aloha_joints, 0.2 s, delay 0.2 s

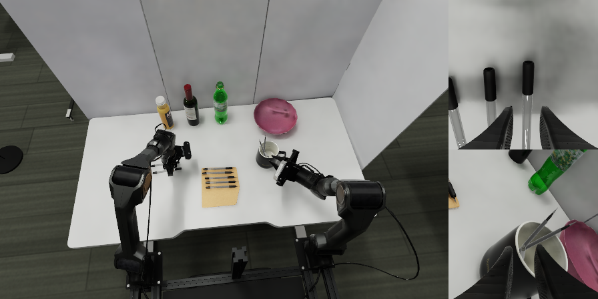R joints -3 96 -21 -51 -52 -22, 330 -196 123, 72 58 -39, 68 -48 55, 17. L joints -16 120 -81 7 56 64, 380 219 31, -3 10 -100, -99 -10 2, 21. Camera -133 16 1063, 49 -2 -87, -8 -100 -2
[-0.281, 2.103, -1.412, 0.119, 0.976, 1.124, 0.21, -0.058, 1.681, -0.366, -0.882, -0.905, -0.383, 0.17]

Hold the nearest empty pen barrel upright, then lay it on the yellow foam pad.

[-0.283, 2.142, -1.394, 0.128, 0.920, 1.111, 0.21, 0.018, 1.761, -0.421, -0.782, -0.906, -0.430, 0.17]
